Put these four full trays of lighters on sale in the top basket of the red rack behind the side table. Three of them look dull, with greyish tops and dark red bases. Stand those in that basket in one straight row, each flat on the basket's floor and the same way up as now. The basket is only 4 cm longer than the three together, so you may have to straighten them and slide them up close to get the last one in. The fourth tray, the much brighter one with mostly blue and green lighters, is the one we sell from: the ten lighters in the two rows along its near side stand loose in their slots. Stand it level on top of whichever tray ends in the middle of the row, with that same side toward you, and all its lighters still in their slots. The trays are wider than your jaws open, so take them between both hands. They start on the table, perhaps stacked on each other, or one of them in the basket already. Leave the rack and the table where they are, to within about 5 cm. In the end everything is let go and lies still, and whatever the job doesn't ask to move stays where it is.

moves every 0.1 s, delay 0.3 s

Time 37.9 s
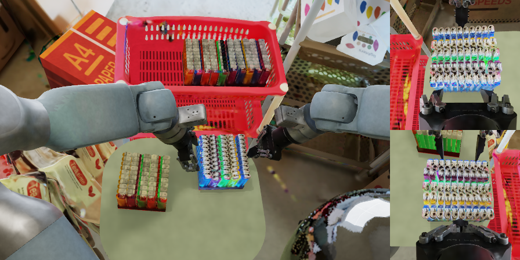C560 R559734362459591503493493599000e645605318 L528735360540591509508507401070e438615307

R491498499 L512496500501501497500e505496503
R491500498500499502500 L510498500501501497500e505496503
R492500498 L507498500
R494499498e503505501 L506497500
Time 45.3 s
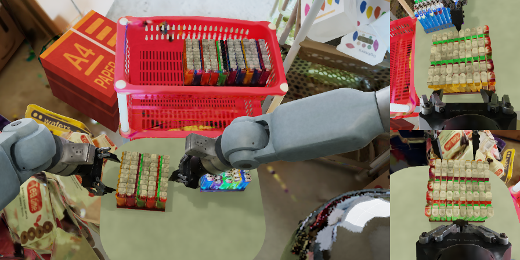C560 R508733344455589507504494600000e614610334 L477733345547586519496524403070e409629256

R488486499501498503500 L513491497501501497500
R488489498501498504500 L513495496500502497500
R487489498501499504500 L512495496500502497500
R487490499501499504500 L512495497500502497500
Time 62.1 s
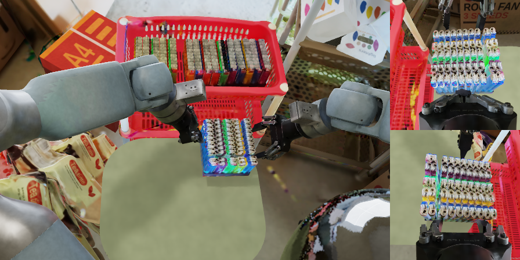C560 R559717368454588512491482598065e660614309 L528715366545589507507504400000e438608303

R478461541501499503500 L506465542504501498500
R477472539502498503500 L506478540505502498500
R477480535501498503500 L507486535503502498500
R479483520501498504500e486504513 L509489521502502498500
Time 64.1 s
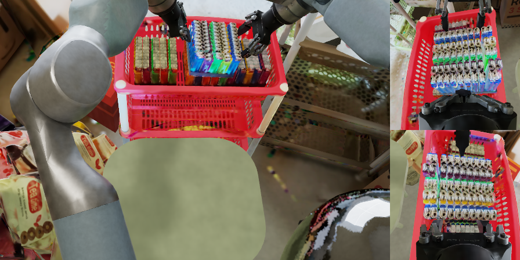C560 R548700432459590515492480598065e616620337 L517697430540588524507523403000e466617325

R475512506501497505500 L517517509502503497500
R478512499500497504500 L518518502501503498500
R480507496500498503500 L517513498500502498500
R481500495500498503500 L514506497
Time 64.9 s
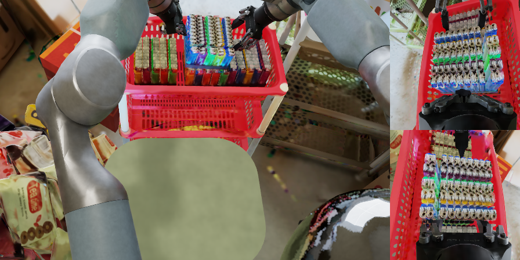C560 R546707440458589519493476597065e608630340 L515705439539587529508529404000e469626329

R501502499 L497503497499500500500e495506500
R505500498499500500500e506504500 L494501497e493506499
R509498500 L493498498
R508485500 L489488497500500500514
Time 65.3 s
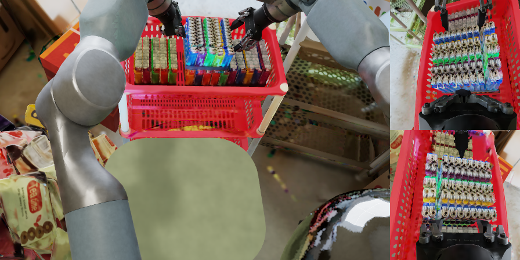C560 R546708440458589519492476597065e609630340 L515707438539588529507528404000e468626329

R509475498 L489478496500500500508
R510461493501500500512 L487464492500500500526
R510454488501500501512 L485457487500500500520
R511452485501499501518 L485454485500500500537
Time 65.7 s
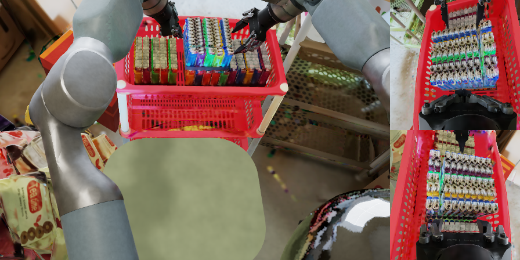C560 R550705439458589518492477597065e612628339 L512702437540587528507528404008e465624327

R511453484501499500512 L486455485500500500526
R507461484500500500516 L490465485500500500538
R506469485500500500511 L491473485500500500526
R502483490500499500508 L496487488500500501530
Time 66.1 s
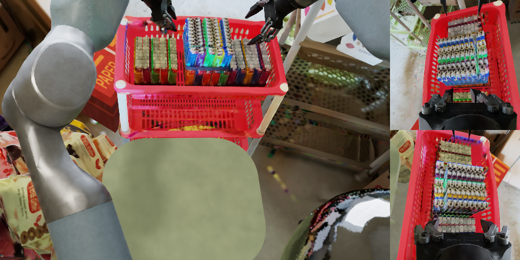C560 R555687434458589518492476597084e620619335 L507685431540587528507527404045e459616322

R499492496 L499497492500500501518
R498497498 L500502494500500500511
R499498499 L498502496
R499498499 L497501499
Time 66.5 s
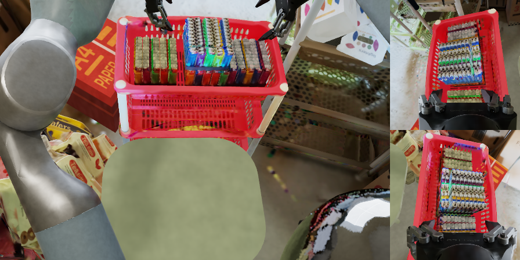C560 R558680430458589518492477597095e624613332 L505678427540587528507528404081e455610317

R499497500 L499500500
R499497500
R499497500
hold
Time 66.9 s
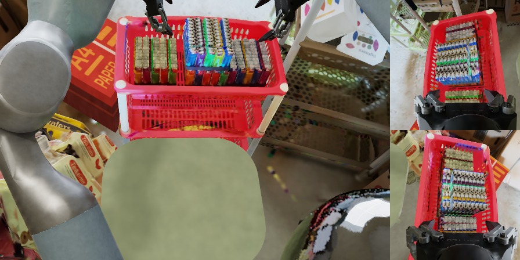C560 R557680430458589518492477597095e624613332 L505678426540587528507528404084e454610317

hold
hold
hold
hold
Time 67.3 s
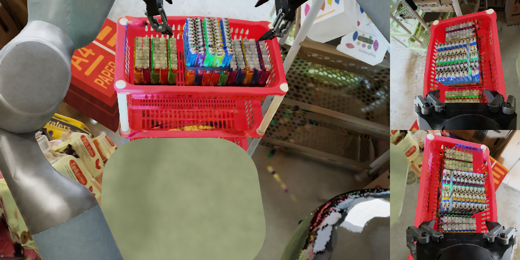C560 R557679430458589518492476597095e624613332 L505678426540587528507528404084e454610317

hold
hold
hold
hold
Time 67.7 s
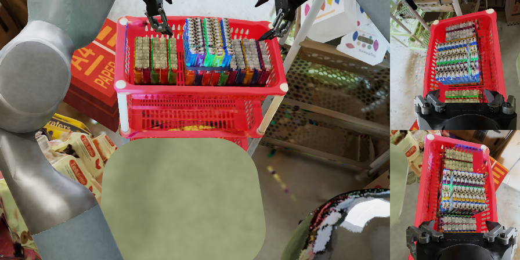C560 R557679430458589518492476597095e624613332 L505678426540587528507528404084e454610317

hold
hold
hold
hold
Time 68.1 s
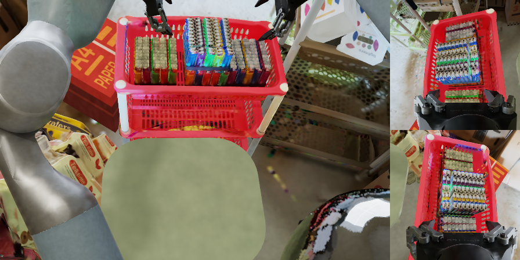C560 R557679430458589518492476597095e624613332 L505678426540587528507528404084e454610317

hold
hold
hold
hold
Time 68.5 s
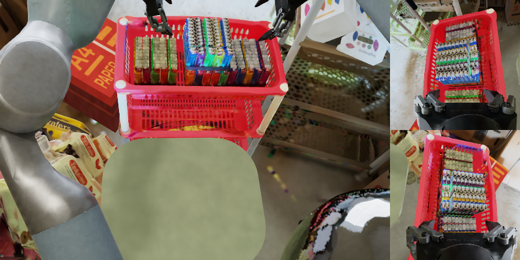C560 R557679430458589518492476597095e624613332 L505678426540587528507528404084e454610316

done
